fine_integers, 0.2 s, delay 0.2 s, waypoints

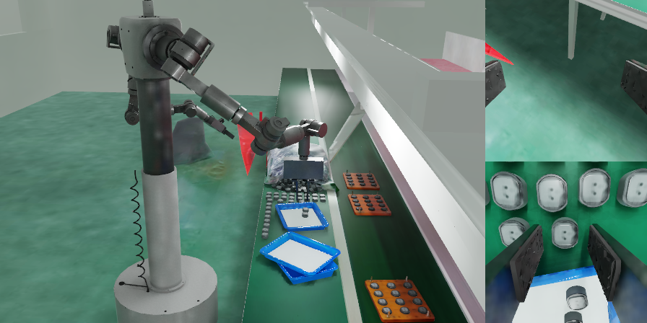R 492 -432 35, 1 0 -100, 83 -56 1, 36. L 560 423 79, 76 1 -65, 1 -100 0, 94. Base. Camera -593 -1919 861, 44 83 -34, 88 -47 0
49164,-43153,3540,27663,14747,144,3565,55995,42288,7875,-28491,-152,-13109,9400,0,0,0

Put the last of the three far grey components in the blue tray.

49164,-43155,2738,27553,15010,86,3407,56017,42259,7906,-28485,-148,-13077,9400,0,0,3
